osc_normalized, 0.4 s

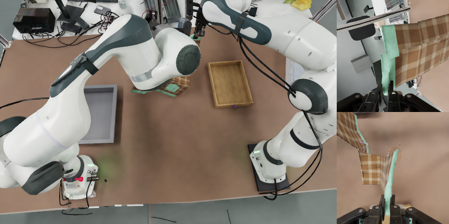R 525 -149 432, 7 19 -98, 99 -11 5, 12. L 378 77 648, 81 32 -50, -57 19 -80, 12. Camera -183 30 1201, 38 -2 -92, -8 -100 -1

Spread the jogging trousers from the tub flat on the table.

[0.139, 0.043, 0.215, 0.001, -0.035, 0.090, 1.00, 0.279, 0.084, -0.093, -0.082, 0.104, 0.035, 1.00]
